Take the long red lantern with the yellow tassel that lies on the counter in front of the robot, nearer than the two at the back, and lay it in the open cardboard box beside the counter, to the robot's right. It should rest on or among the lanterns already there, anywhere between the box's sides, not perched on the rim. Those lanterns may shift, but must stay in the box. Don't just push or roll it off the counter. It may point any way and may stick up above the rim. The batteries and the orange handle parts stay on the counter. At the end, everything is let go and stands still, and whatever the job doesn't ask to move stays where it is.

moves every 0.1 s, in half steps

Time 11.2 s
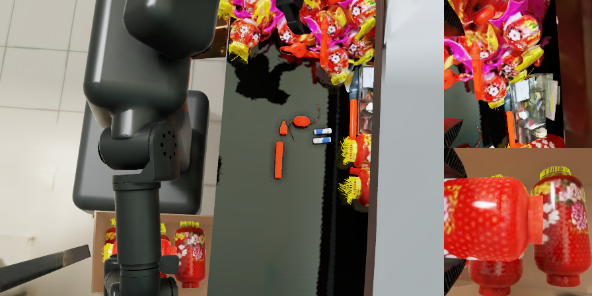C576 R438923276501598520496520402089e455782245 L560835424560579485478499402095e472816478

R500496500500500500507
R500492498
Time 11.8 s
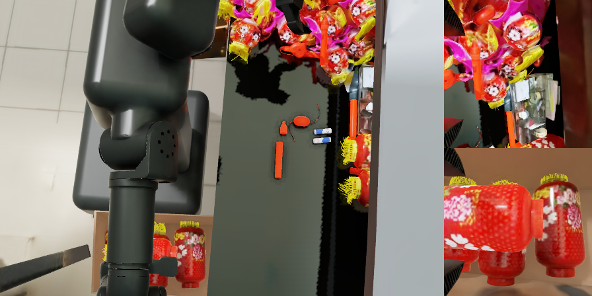C576 R437911273500598519497519402094e449769242 L560835424560579485478499402095e472816478

R503402482
R509396485
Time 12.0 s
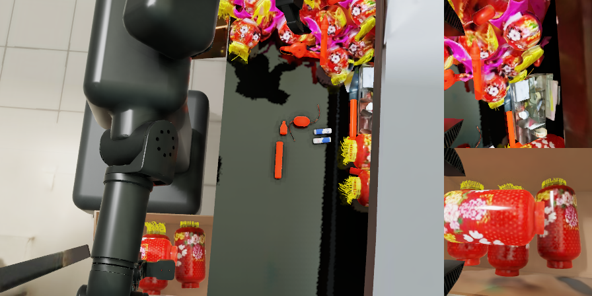C576 R436901271500598519497519402094e442758242 L560835424560579485478499402095e472816478

R509406485
R511418489e469412516
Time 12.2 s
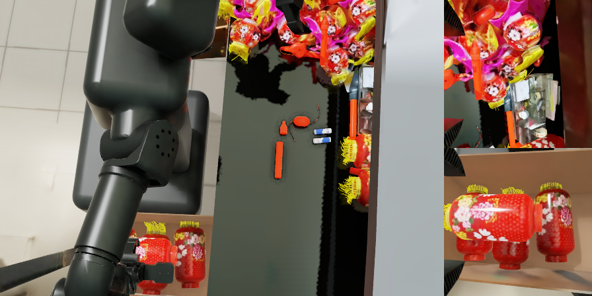C576 R436894270501598519496519402094e437749243 L560835424560579485478499402095e472816478

R508448495e493444511
R500470498
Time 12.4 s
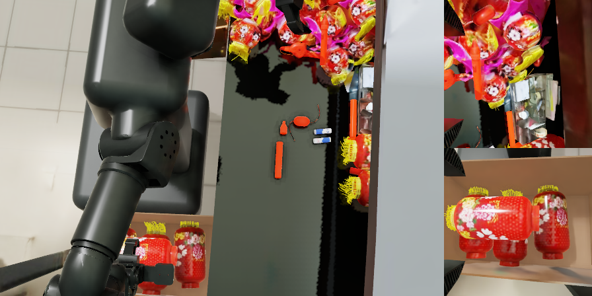C576 R437888269501598519496519402094e436743244 L560835424560579485478499402095e472816478

R498488502
R498494502
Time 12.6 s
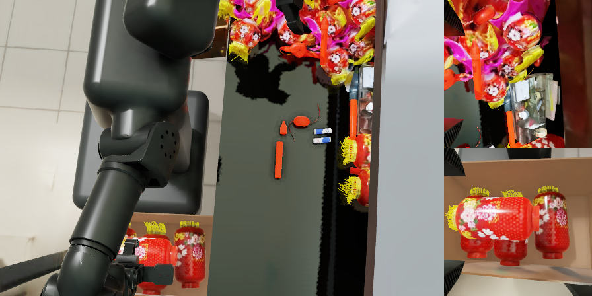C576 R437887268501598519496519402094e435742245 L560835424560579485478499402095e472816478

hold
hold
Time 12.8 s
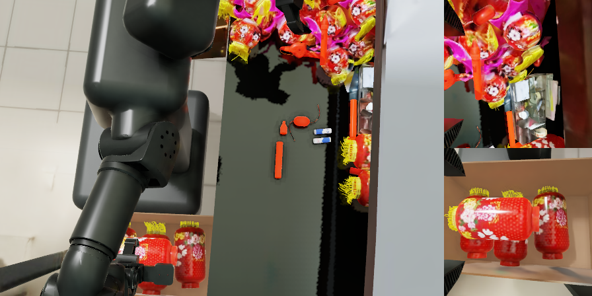C576 R437887269501598519496519402094e435741245 L560835424560579485478499402095e472816478

hold
hold
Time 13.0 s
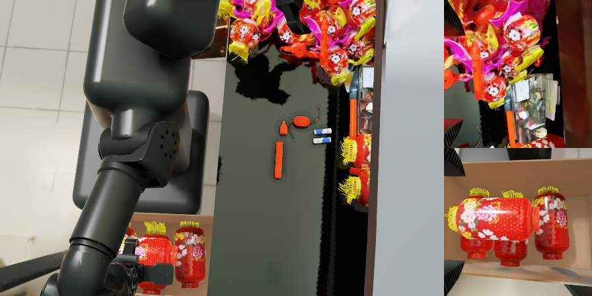C576 R437886269501598519496520402094e435741245 L560835424560579485478499402095e472816478

hold
hold
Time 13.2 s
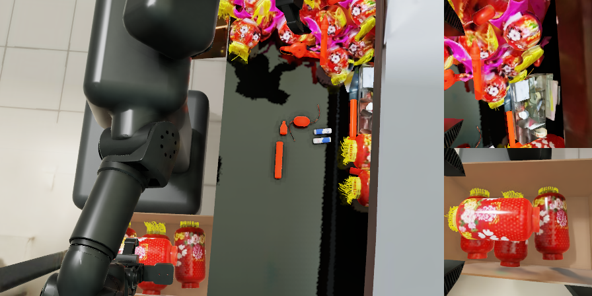C576 R437886269501598520496520402094e435741245 L560835424560579485478499402095e472816478

hold
hold
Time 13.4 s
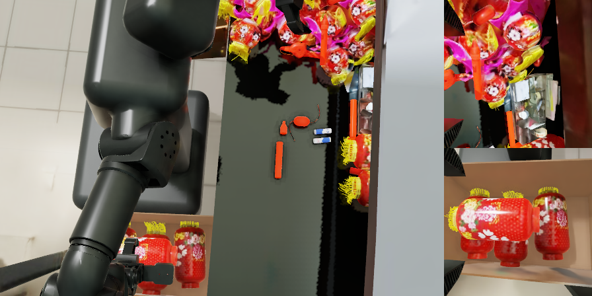C576 R437886269501598520496520402094e435741245 L560835424560579485478499402095e472816478

hold
hold
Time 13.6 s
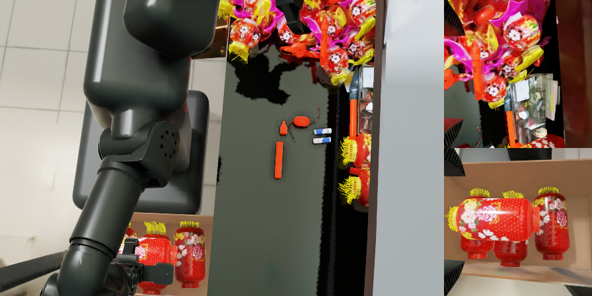C576 R437886269501598520496520402094e435741245 L560835424560579485478499402095e472816478

hold
hold
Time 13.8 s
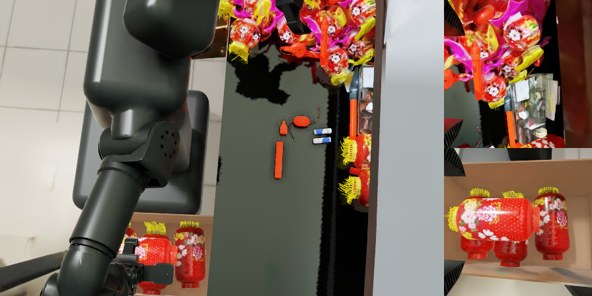C576 R437886269501598520496520402094e435741245 L560835424560579485478499402095e472816478

done
